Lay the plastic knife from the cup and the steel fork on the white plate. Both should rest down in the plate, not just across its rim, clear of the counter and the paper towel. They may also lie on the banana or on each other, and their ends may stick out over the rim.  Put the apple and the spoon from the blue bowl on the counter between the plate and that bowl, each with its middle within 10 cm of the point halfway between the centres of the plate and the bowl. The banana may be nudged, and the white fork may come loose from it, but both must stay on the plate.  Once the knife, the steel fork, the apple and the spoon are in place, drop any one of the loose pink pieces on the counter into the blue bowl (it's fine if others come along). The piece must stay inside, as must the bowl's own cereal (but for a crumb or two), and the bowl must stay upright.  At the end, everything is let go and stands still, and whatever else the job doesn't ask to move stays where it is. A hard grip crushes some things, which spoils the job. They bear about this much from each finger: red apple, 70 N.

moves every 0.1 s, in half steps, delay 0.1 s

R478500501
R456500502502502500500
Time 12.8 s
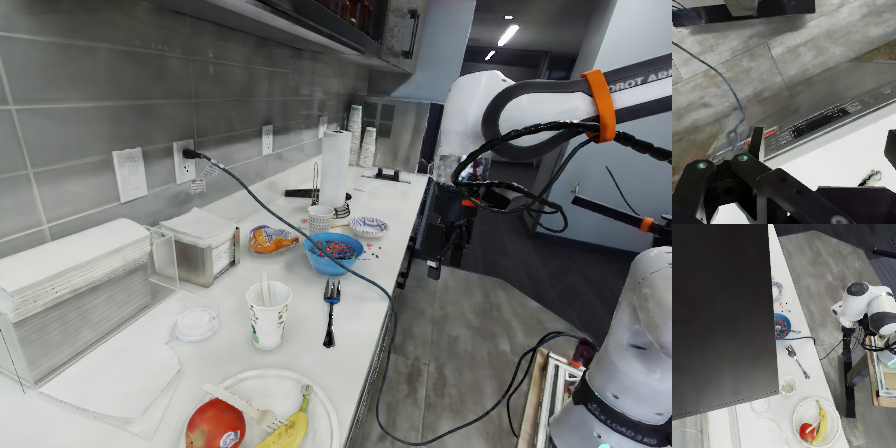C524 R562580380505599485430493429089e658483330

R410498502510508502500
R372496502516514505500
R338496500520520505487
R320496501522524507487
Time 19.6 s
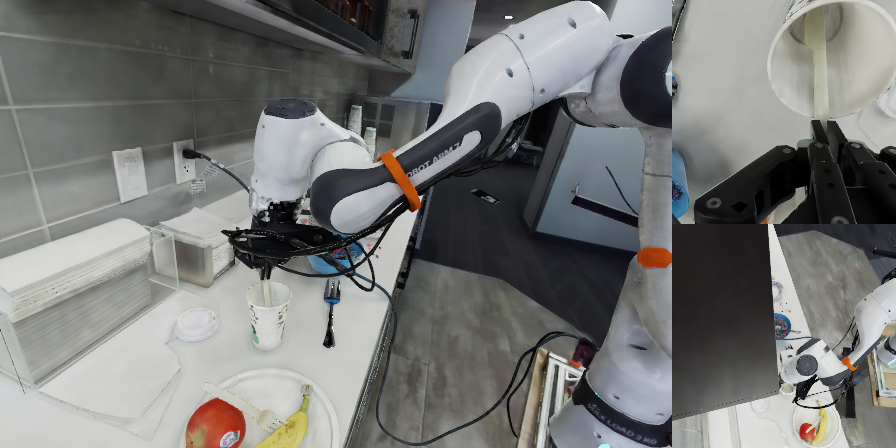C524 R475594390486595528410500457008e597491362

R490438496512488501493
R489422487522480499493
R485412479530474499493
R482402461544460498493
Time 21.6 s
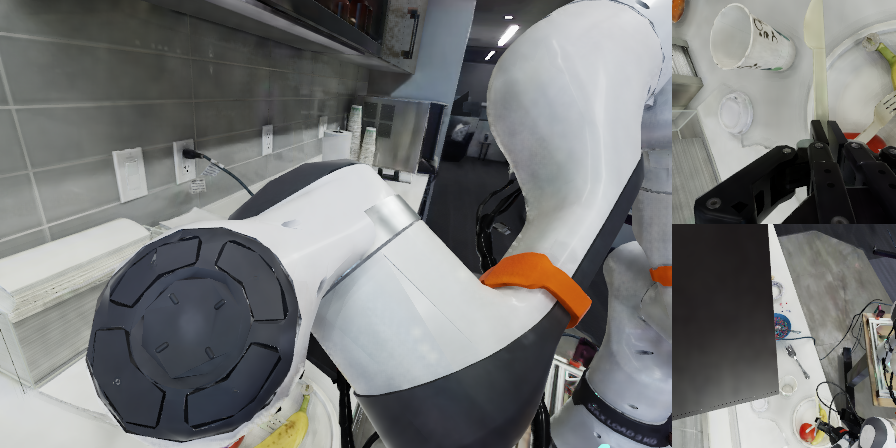C524 R484588328494576565554557438008e585497342

R530636383460470408493
R521622403465476426493
R512608420471482441493
R501586446480490461493
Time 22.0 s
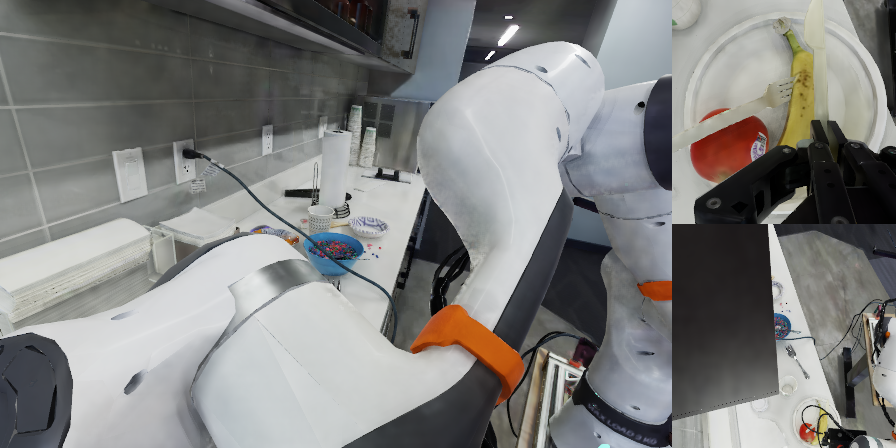C524 R492608311523583550582511443008e571512340

R494570464489496475493
R489544477495500488493
R489524485
R490510490
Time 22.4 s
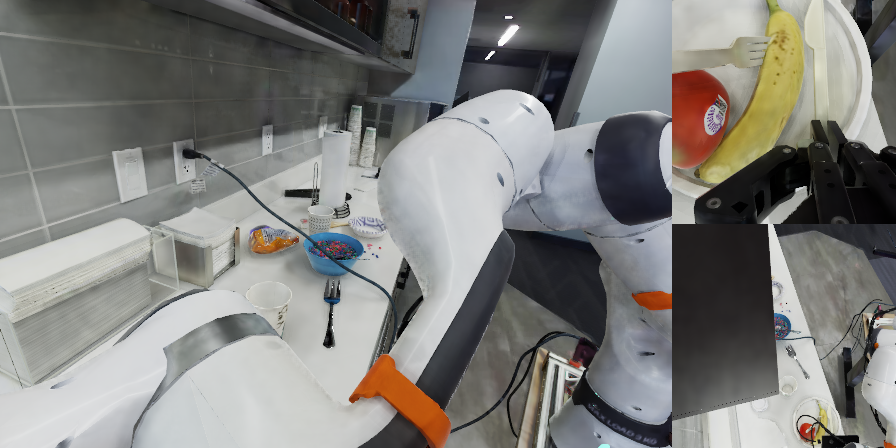C524 R493616308531584545584499446008e566520338

R492504492
R492502494
R494506494
R494508498
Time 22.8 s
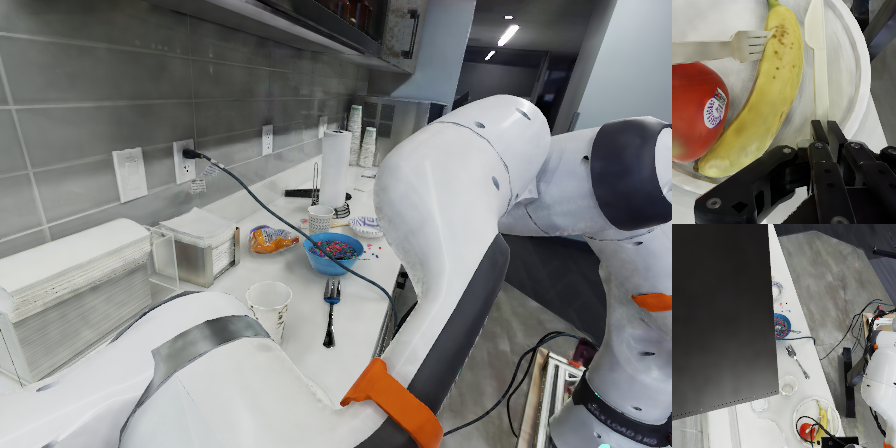C524 R492616307531584545584498446008e565521338

R496508502
R496506506
R496502508
R498498506
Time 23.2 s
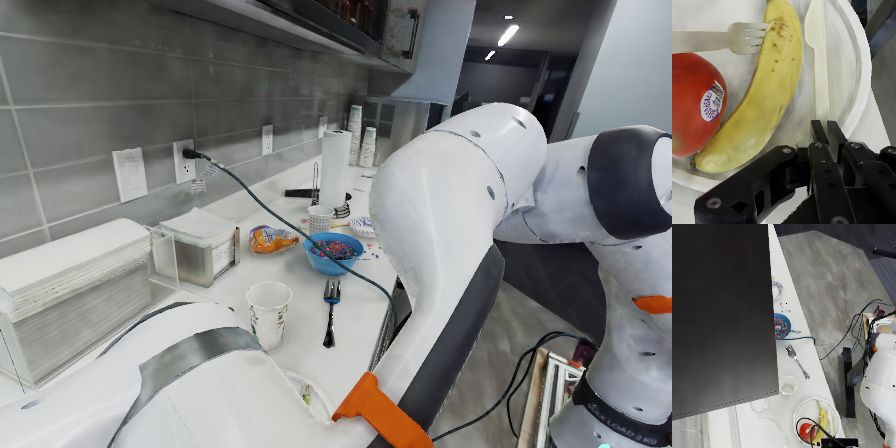C524 R492617306532583545583498445008e565523337

R500496504
hold
hold
hold
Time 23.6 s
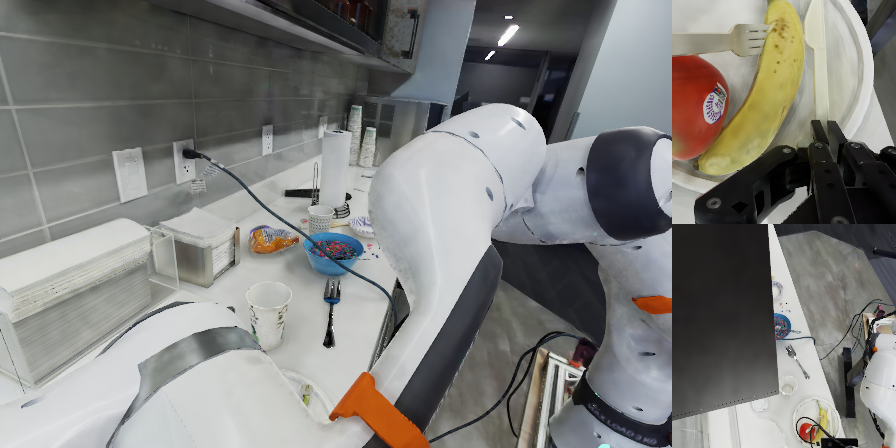C524 R491617306532583545583499444008e564523337

R500496502
R500496502
R500496504
R500496504
R500498504
R502498502
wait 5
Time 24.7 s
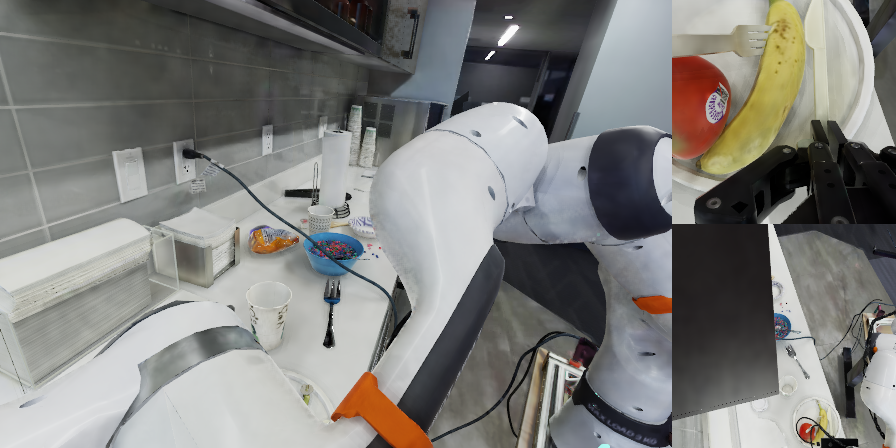C524 R491617306531583546583499445008e565523337

hold
hold
hold
hold
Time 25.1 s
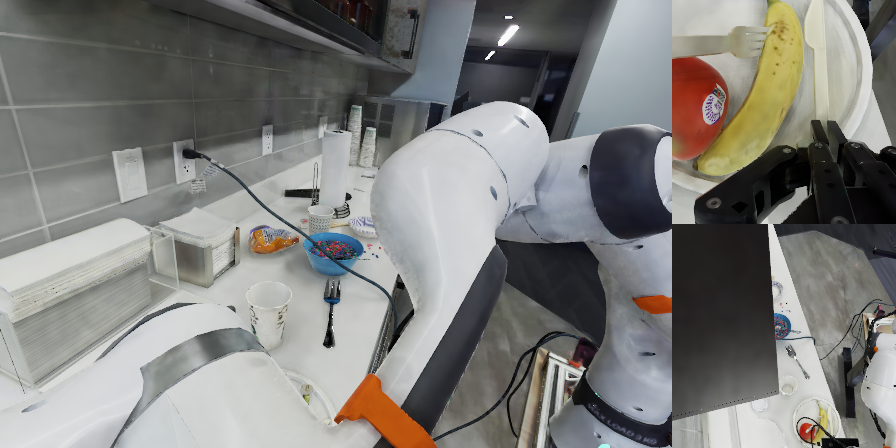C524 R492617306531583546583499445008e565523337

hold
R498500502500500502517
R498500502500500502517
R498500500500500502516
R498502500500500500506
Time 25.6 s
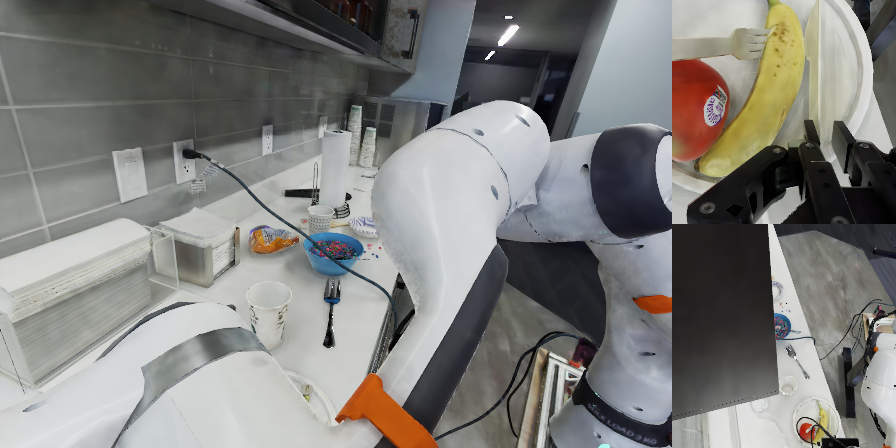C524 R492616307531583547583500445025e565523337

hold
hold
hold
R498502498
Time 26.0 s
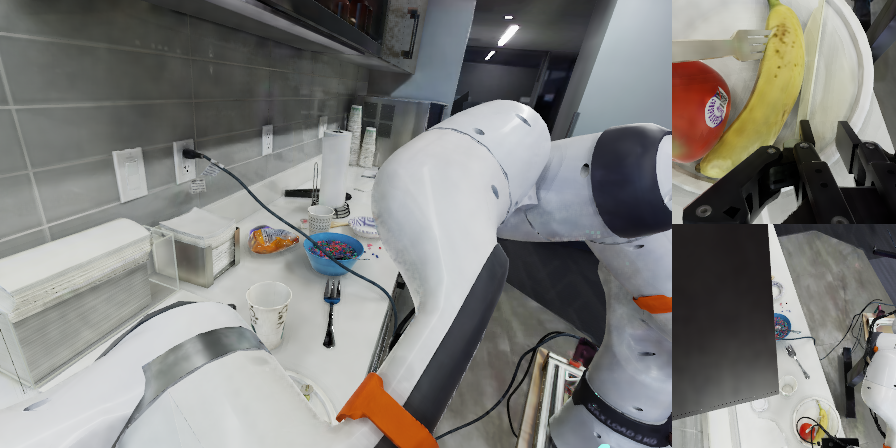C524 R492616307531583547583500445025e565522337

hold
hold
hold
hold
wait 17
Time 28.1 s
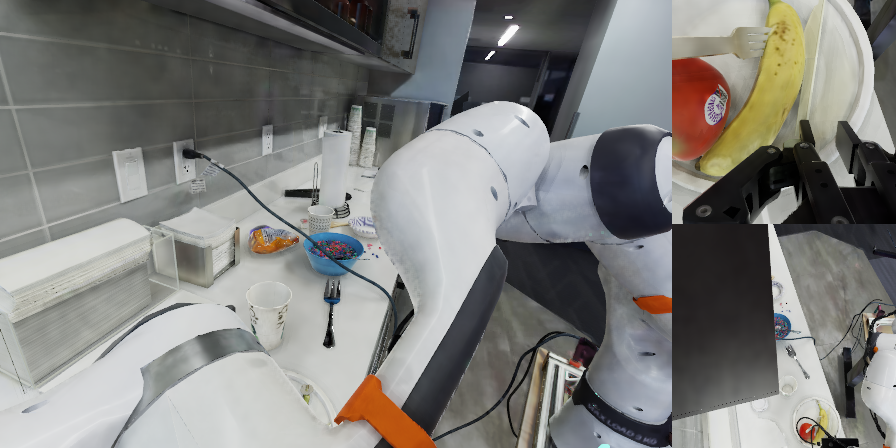C524 R492617307531583547583500445025e565523336

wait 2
R496484494498504502500
R492466490498510506500
R494448494493530514500
R500434502489550522500
R505422516483578529500
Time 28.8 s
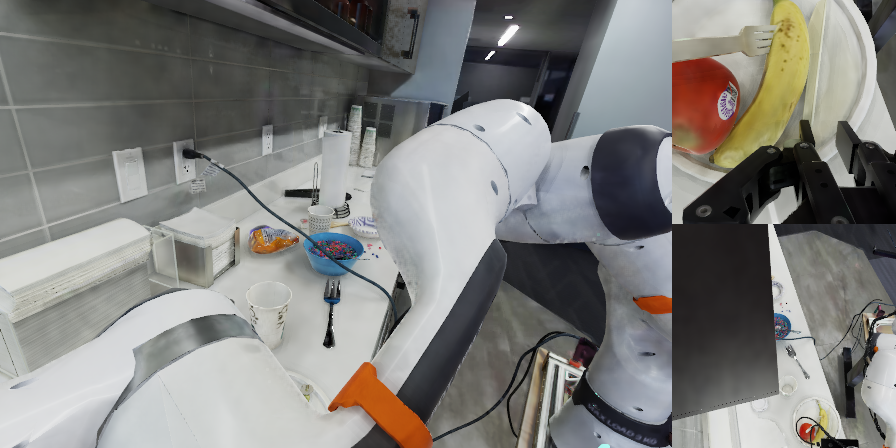C524 R489614306530585544580503440025e565522337

R504412534478596533500
R504410550475610529500
R507414560473618523500
R507428562473620511527
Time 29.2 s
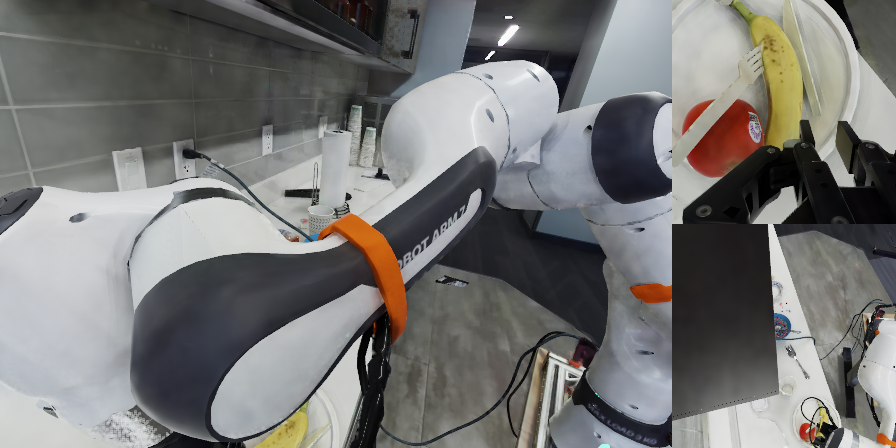C524 R484602309530593520546504411025e569514345

R505440560472622503527
R495458558470620491540
R483472557469620482538
R465492558469618473540
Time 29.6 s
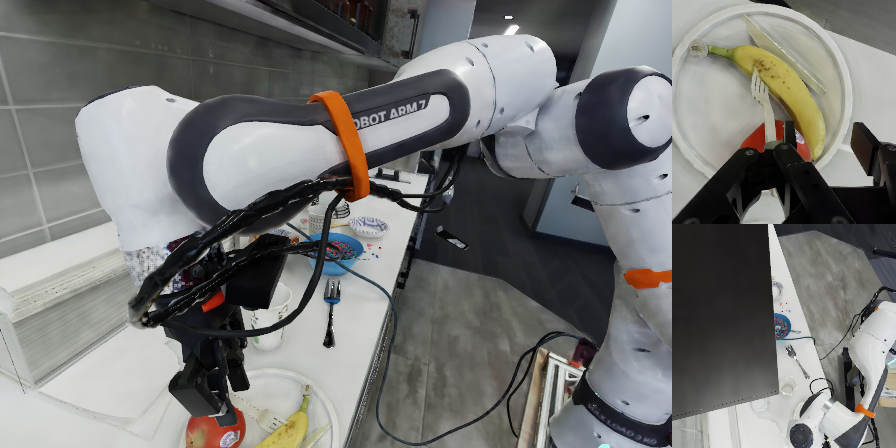C524 R480592321530594482482487402056e574509358

R447506560468618464533
R433526559470608457523
R425544559470598451514
R440556541476576455500
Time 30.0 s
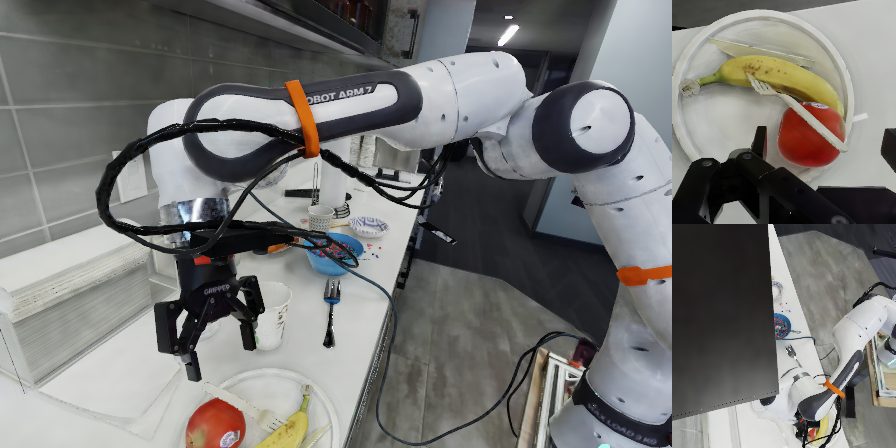C524 R472595333528585455433484428089e572515366

R453560522480558461500
R472538501485536473500
R484510489489522481500
R493488486493512488500
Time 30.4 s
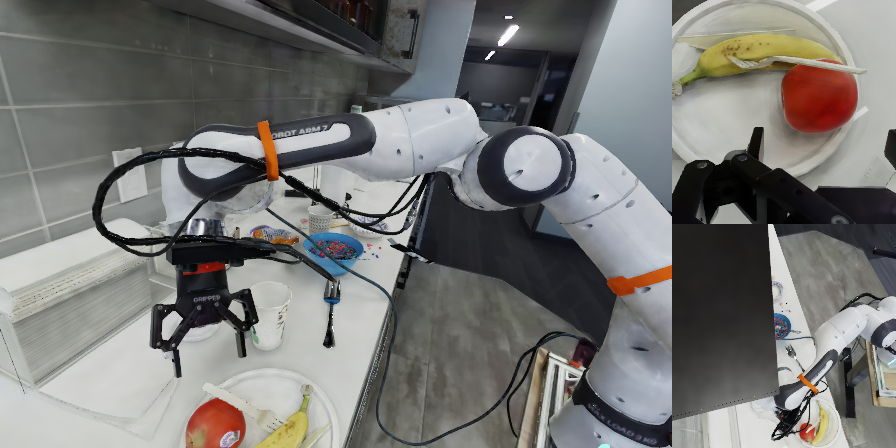C524 R467606337528578444417490445089e566527370

R497476486494508492500
R501474488494508492500
R502480490494508492500
R504488494496506494500
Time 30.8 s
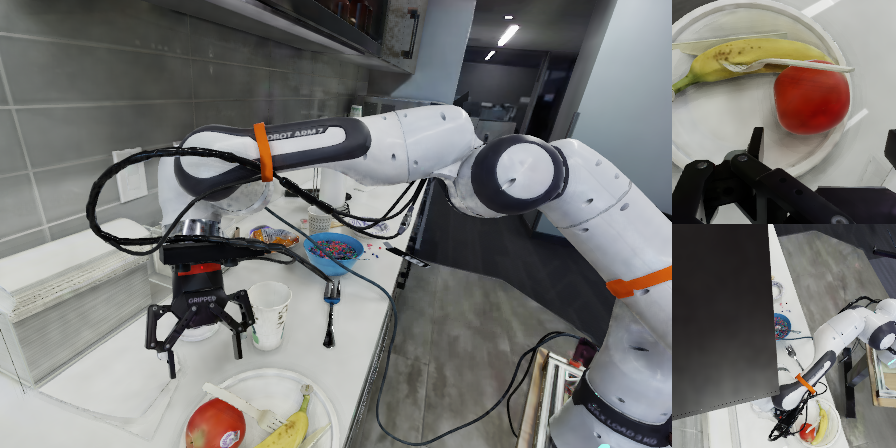C524 R466603336528577442416491447089e565529370

R504496498
hold
hold
hold
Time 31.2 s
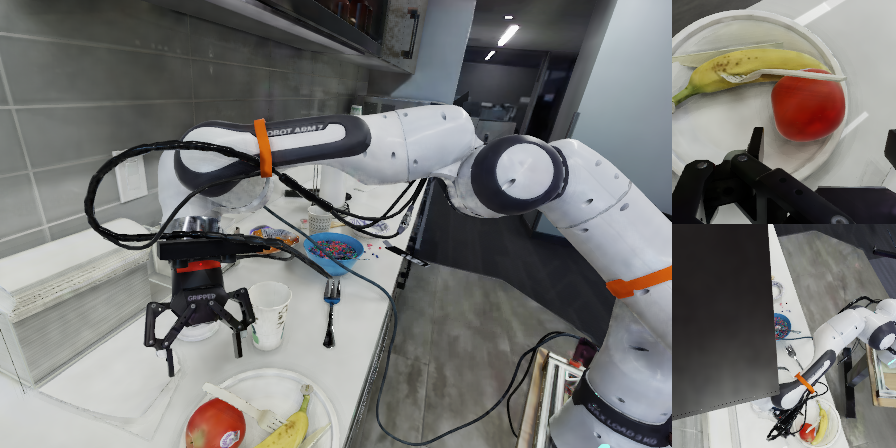C524 R466602335529575441415492448089e565529370

hold
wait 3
R511524482500498502500
R522550463502494504500
R528568451502494506500
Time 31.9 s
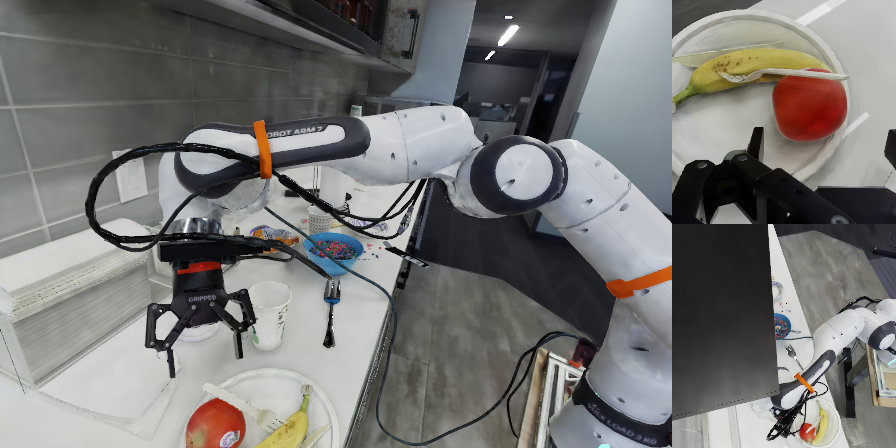C524 R467604334529575441415492448089e565529370

R533572445504492506500
R534558452504494506500
R532542459504494506500
R527528469504496506500
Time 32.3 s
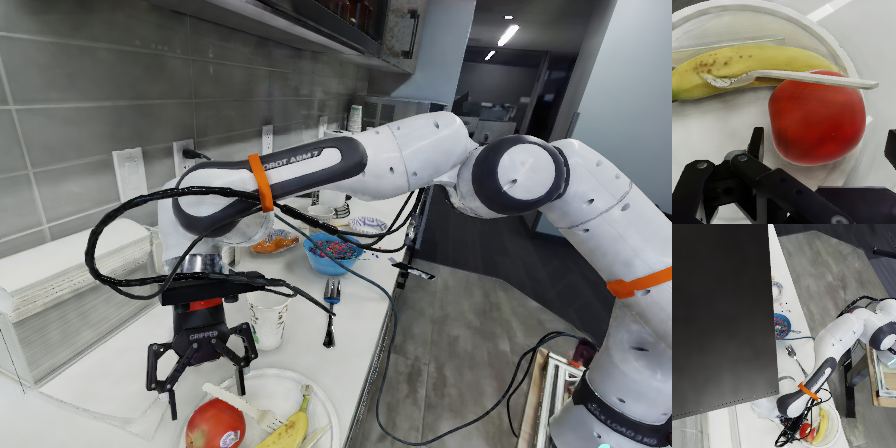C524 R470616327530575441416492447089e565529369

R523520477502496506500
R517510485502496506500
R512502491502496506500
R508496494502498508500
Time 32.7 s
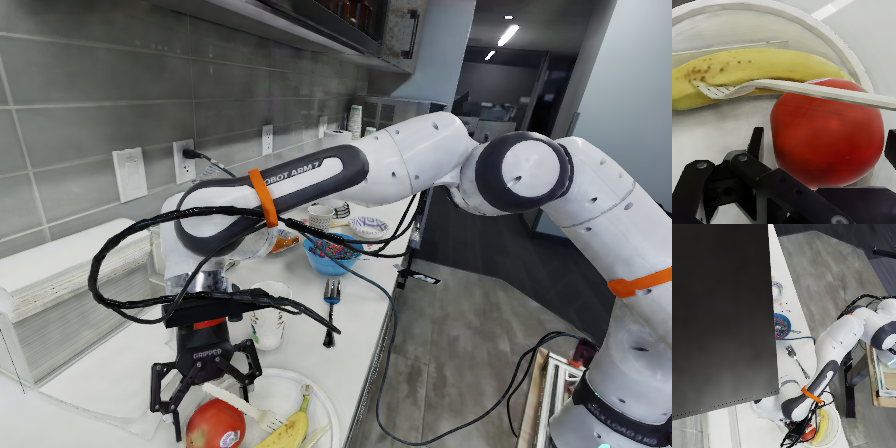C524 R472619325531575441416493447089e565528369

R506494496502498508500
R508492496502498508500
R510494498502496504500
R512496501
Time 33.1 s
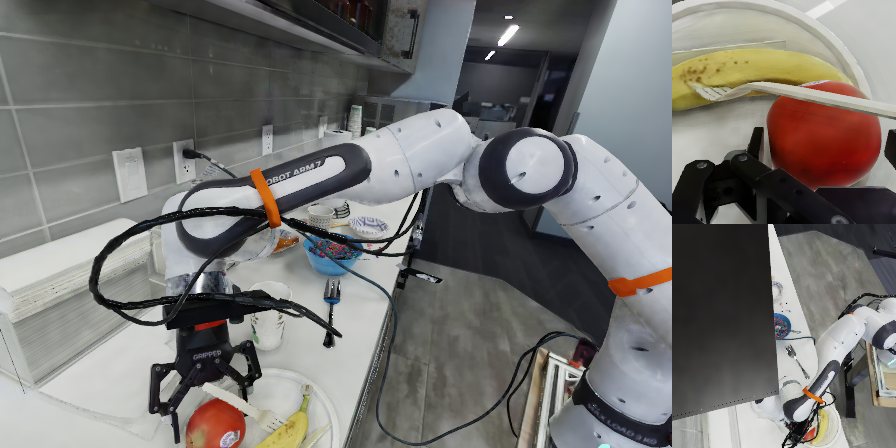C524 R472618324529576442416491446089e566526369

R508500500
R504504502
R500504502
R498504500
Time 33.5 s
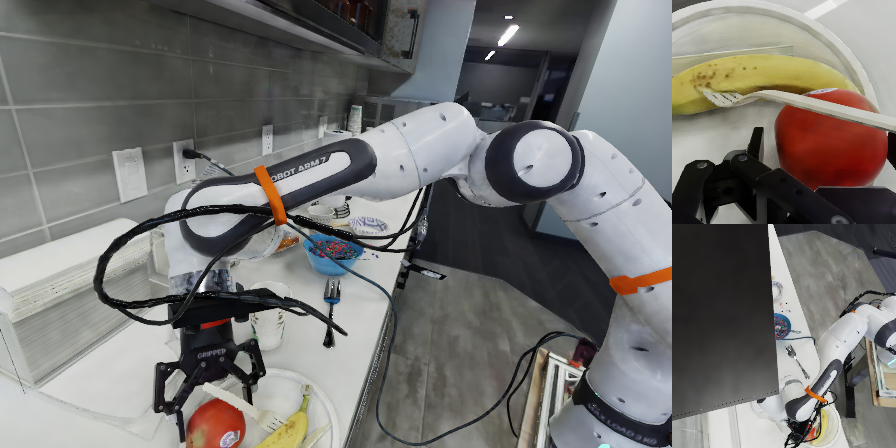C524 R473618324529577443417491445089e567524369

R496502498
R494500498
R494500498
R494500498
R494500498
R494500498
R494500498
R494502498
R496502500
R496502500
R496504498
R498504498
hold
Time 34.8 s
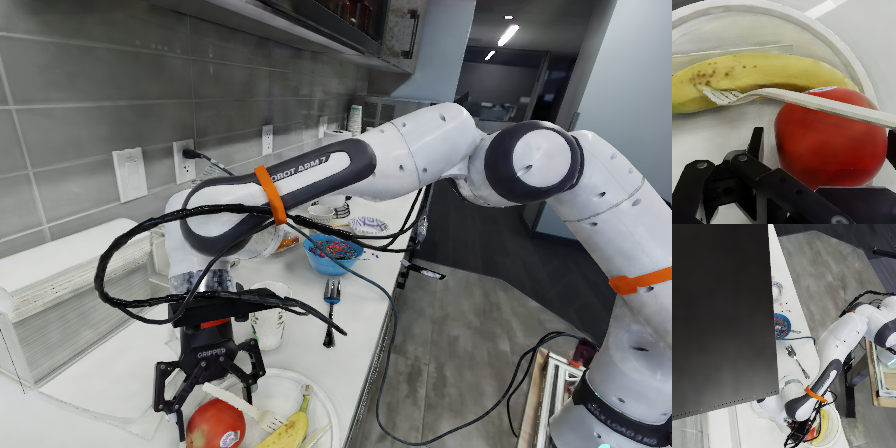C524 R473618324529576442417490445089e567524369

hold
hold
hold
R502498502502500500460
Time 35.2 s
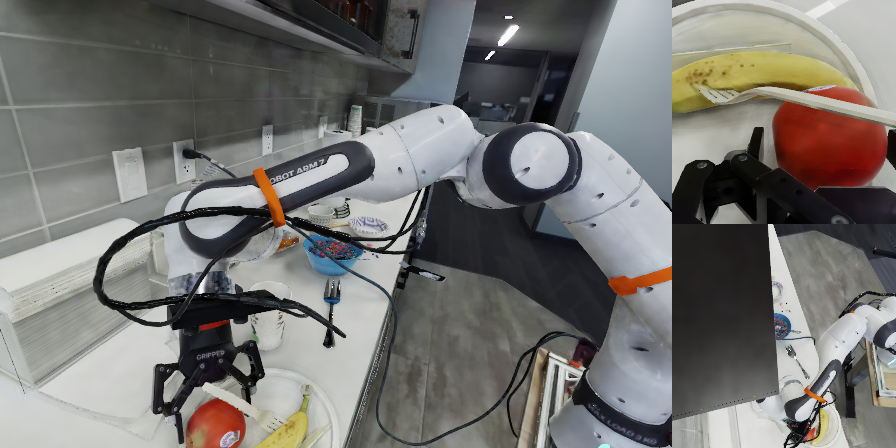C524 R473618324529576442417490445089e566525369

R502498502502500500460
R502498502502500500460
R502498502502500500460
R504498502502500500460
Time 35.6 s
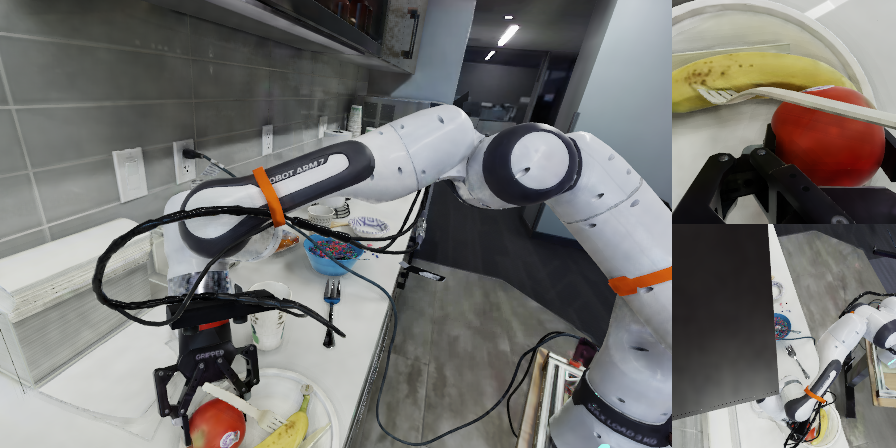C524 R472618324529576442417490445071e566525369

R504500502502500500460
R504500502502500500460
hold
hold
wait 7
